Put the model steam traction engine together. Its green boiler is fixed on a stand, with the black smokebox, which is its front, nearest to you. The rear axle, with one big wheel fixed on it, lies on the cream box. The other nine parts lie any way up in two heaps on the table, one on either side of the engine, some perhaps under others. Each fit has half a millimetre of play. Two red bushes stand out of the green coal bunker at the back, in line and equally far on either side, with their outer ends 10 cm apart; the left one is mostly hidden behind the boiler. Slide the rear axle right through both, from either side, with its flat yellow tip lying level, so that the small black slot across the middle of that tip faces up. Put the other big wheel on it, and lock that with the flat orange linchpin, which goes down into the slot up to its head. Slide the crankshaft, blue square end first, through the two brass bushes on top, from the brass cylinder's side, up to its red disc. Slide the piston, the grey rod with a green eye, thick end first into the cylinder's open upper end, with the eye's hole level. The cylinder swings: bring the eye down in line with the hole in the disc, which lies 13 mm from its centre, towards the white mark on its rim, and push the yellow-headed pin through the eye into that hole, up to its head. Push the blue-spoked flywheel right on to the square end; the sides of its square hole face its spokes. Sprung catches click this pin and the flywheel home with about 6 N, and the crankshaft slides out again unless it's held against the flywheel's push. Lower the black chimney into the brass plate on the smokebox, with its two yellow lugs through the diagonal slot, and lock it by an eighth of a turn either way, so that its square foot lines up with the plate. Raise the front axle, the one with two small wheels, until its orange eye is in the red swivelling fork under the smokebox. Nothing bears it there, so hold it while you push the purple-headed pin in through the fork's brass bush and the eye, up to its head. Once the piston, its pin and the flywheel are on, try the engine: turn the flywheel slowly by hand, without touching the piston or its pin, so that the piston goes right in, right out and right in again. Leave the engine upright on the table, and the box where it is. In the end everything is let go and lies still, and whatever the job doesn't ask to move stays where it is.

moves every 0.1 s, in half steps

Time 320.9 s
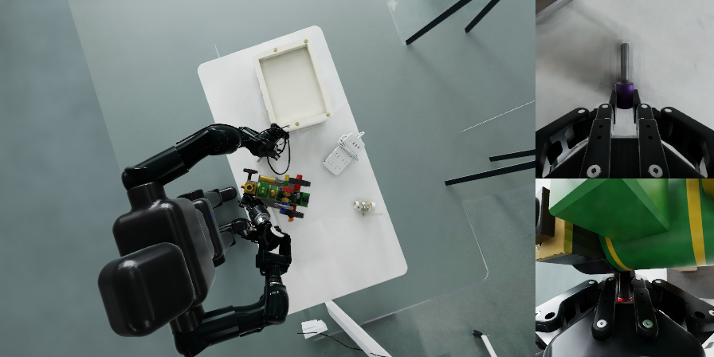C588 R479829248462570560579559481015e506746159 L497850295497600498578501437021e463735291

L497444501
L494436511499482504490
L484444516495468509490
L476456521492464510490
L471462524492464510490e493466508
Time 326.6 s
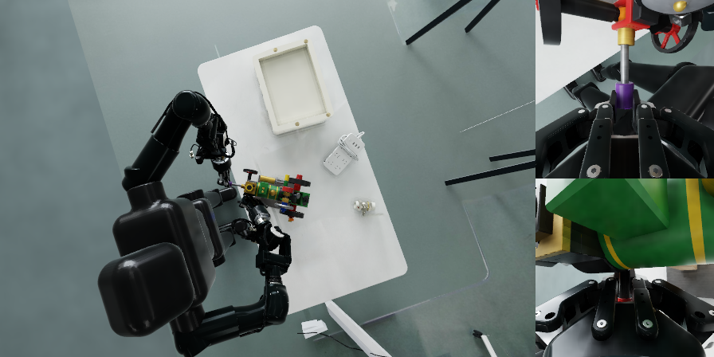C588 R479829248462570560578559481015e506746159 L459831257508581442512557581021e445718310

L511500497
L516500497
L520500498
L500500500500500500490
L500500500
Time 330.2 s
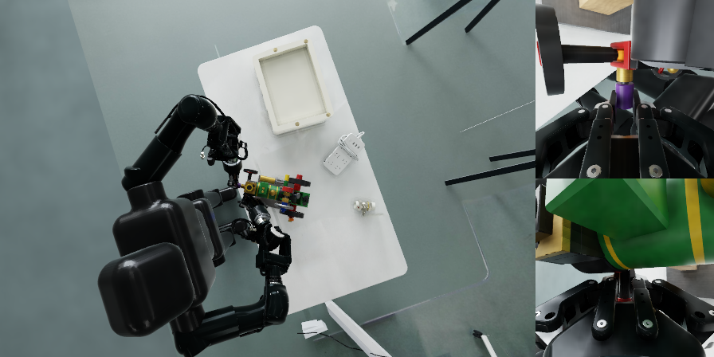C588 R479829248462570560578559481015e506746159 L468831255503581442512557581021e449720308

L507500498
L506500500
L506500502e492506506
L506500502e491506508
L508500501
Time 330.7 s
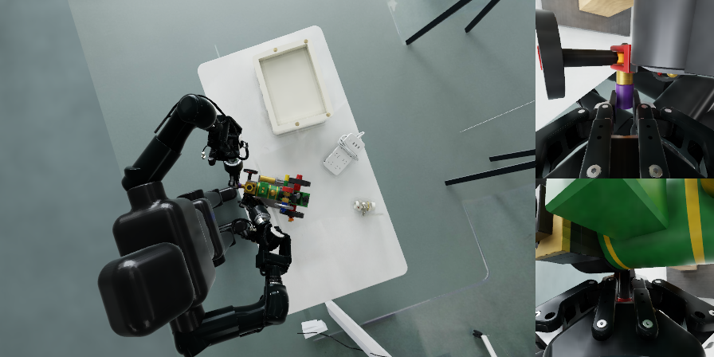C588 R479829248462570560578559481015e506746159 L469831255503581442512557581021e448720309

L500500500
L500500500500500500490
hold
hold
hold
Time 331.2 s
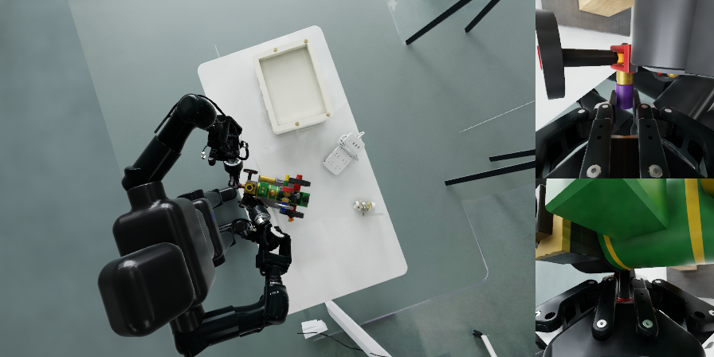C588 R479829248462570560578559481015e506746159 L469831255503581442512557581021e448721309

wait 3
L502500501
L504500499
L504500499
L504500499
L506498500
L506498500
L506500500
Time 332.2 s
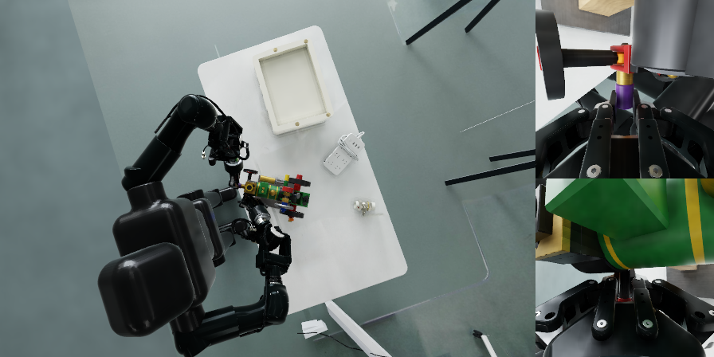C588 R479829248462570560578559481015e506746159 L469831255502581442512558581021e448721309

L506500500
L506500500
L500500500
hold
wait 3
R500500500500500500514 L500500500499500502514
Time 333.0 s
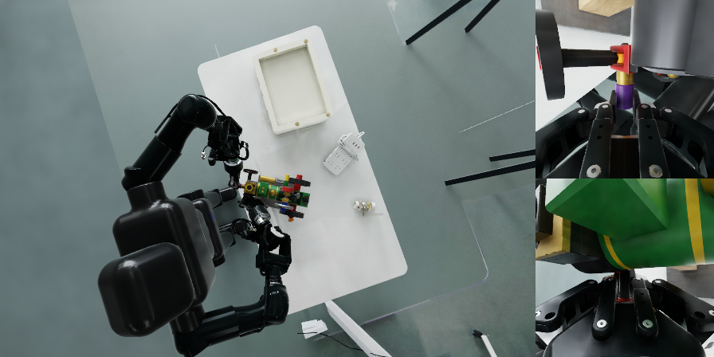C588 R479829248462570560578559481015e506746159 L469831255502581442512558581021e448721309

R500500500500500500514 L500500500499500502514
R500500500500500500511 L500500500500500500512
hold
hold
hold
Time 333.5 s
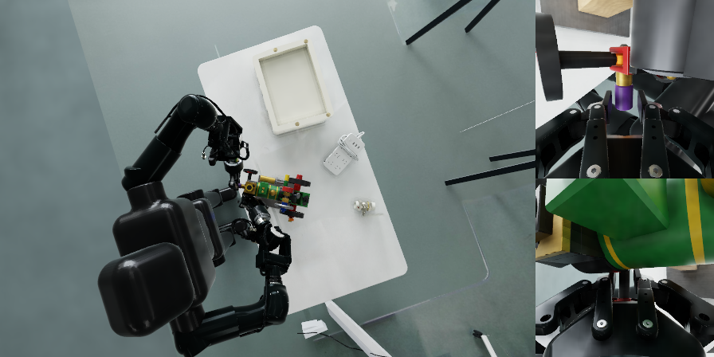C588 R479829248462570560578559481027e506746159 L469830255502581442512558581033e448721309

hold
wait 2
R510480482 L501478517
R522462467 L500458532
R539458454497506495500 L510450546508494496500
R542462449494510492500 L514452553513490492500
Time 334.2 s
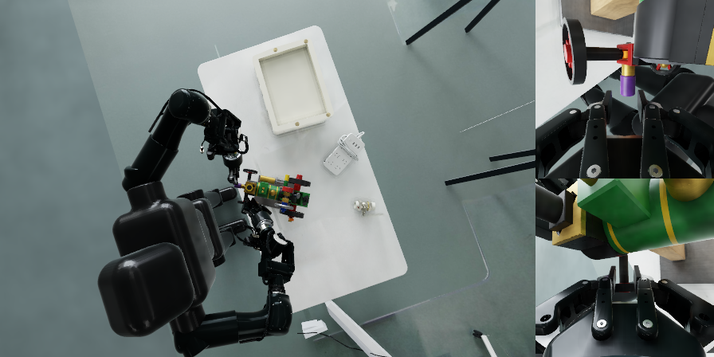C588 R483823241464572559579557478027e508740152 L469823262504583445511555583033e443713311

R539464446493510489500 L516454552514488490500
R542468444495510490500 L518458554514488490500
R543472441495510490500 L521460556514488490500
R546476439493512489500e499446453 L523460558516488491500
R527484465496508494500e499460477 L514476534508494494500
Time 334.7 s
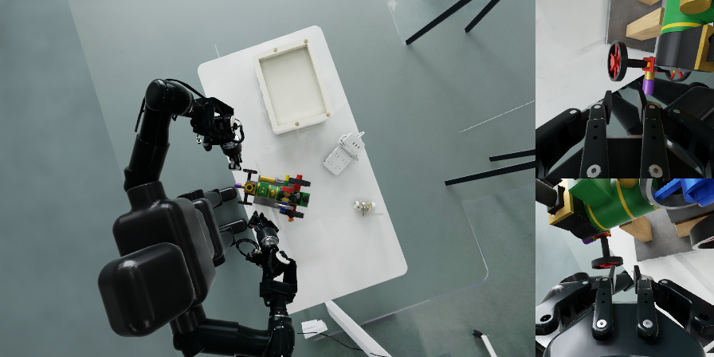C588 R492817227475578558581549468027e509729139 L474814276516589457506543590033e432703314

R528480467496506492500 L514476532506494494500e468488508
R533478452494508492500 L518470548513490492500
R544476439493510489500 L527462558516488489500
R529484463497508495500 L515476530508492494500
R527484465497508495500 L514476534506492494500
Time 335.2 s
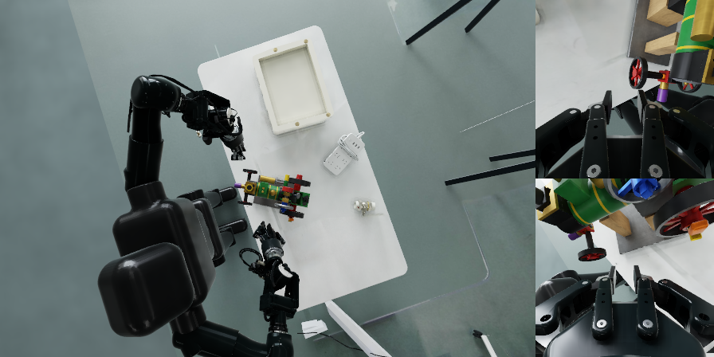C588 R499813216484582556582543461027e507722130 L477807287524591467501534594033e424699315

R532482449494508492500 L516470547511490491500
R541478440493510489500e480458459 L524464561516488489500
R543476441493512489500e477456461 L523462556516490491500e475478494
R544472443495512490500 L523462556514490490500e480478491
R542474443495510490500 L525462559514488490500
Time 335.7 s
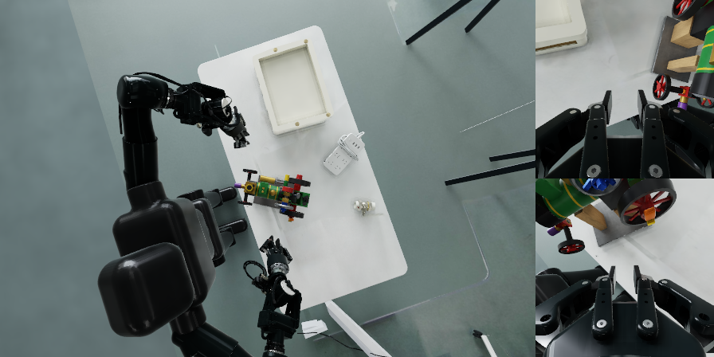C588 R508808201495586551581533452027e502714121 L482799301533593482494521598033e417695314

R541476440493510489500 L523462558516488491500
R541474442493512489500 L523464556516488491500
R543474441495512490500 L523464556514488490500
R527484465498506493500 L513478532506494494500
R525484464497506495500e481474487 L509484522506496496500e501484490
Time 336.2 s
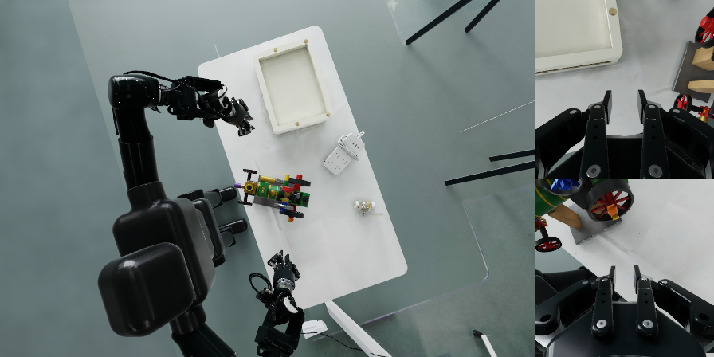C588 R517804188505588546579525444027e495709111 L487792314540591495487511599033e412694314

R530480453494508492500e474470483 L510482527508494496500e504480489
R545470448494510487500 L514478532508494494500
R542472444495510490500 L509486518506498496500
R541474442495512490500 L503496505
R543474441495514490500 Le510488491
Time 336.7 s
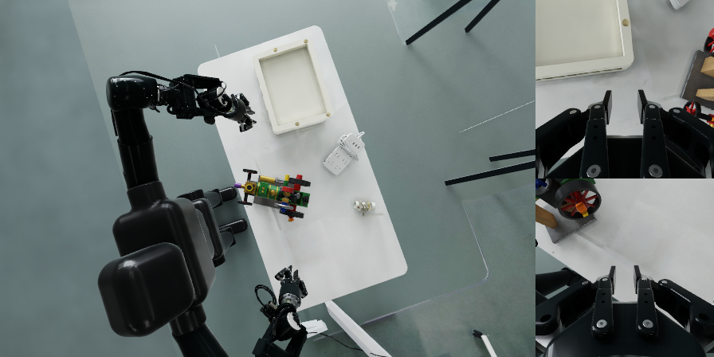C588 R526798174516590540576515436027e488705105 L488789319543590501484507599033e412692312

R527484465496508492500 Le512486489
R527484465496508492500e482484492
R533480452494508492500e477484488
R545470448496508488500
R544474445496510488500
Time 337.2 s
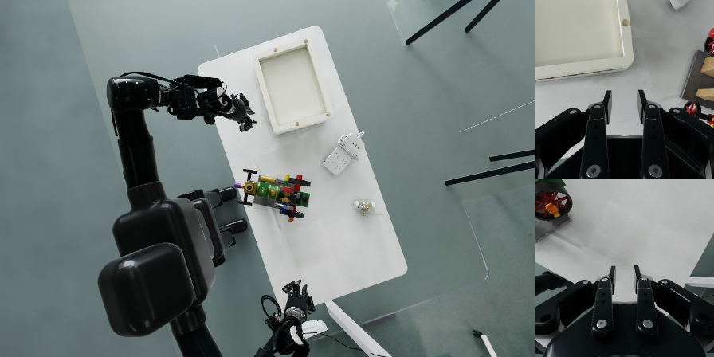C588 R533795163524591534572507431027e482703102 L488789318543590501485506599033e413690311

R536478449496512492500
R529480459498510493500 Le512488489
R524484466498506493500 Le512486489
R516490478497504497500e493486502
R515492482499504497500e496482505
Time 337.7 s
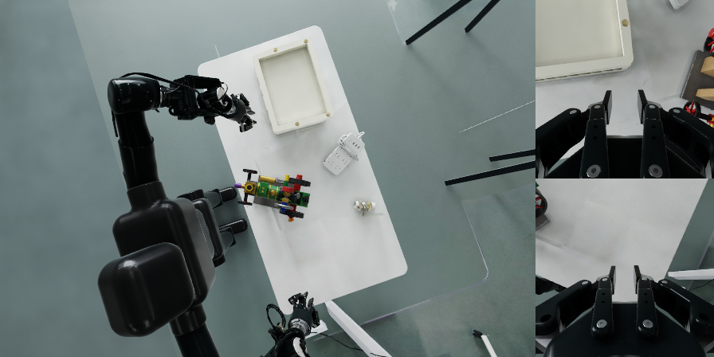C588 R539792152530591529567501426027e478703099 L489789318543590501485506599033e415689310

R520482490500502494500
R516486489
R510492489499502497500
R508494488
R510494489499502497500
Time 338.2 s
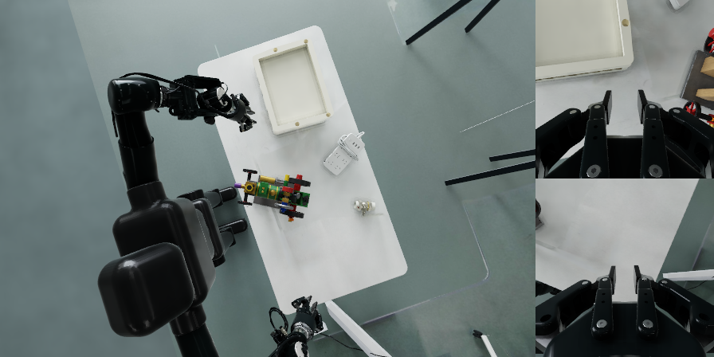C588 R542789149534590527566498425027e477702099 L488789318543590501485506599033e415688310

R511494487499504497500e497484508
R507496492e499478510 Le508492494
R509488503 Le508492494
R505492504
hold
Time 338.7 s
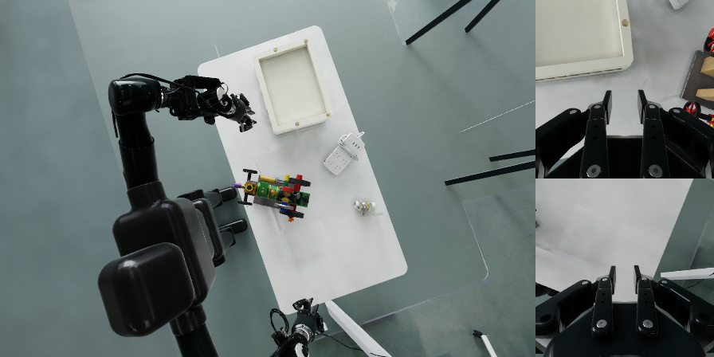C588 R543789148535590526565497424027e477700100 L488789318543590501485506599033e416688309

hold
hold
hold
hold
hold
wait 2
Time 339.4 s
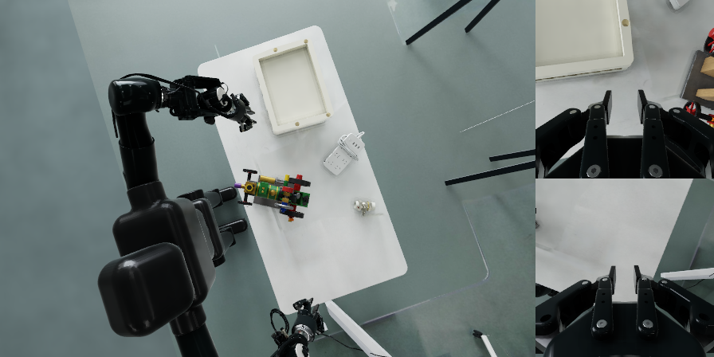C588 R543789148535590526565497424027e477700099 L488789318543590501485506599033e416688309

hold
hold
hold
hold
hold
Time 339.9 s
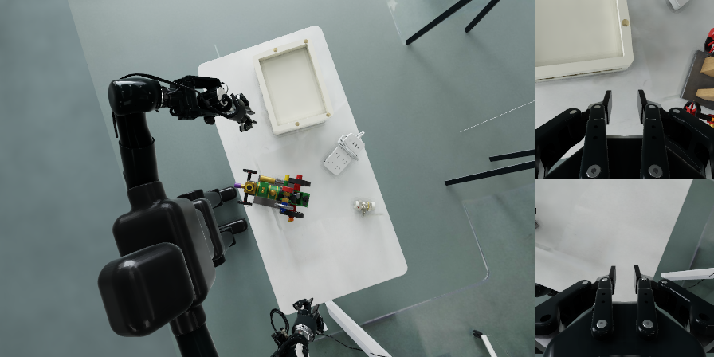C588 R543789148535590526565497424027e477700099 L488789318543590501485506599033e416688309

done
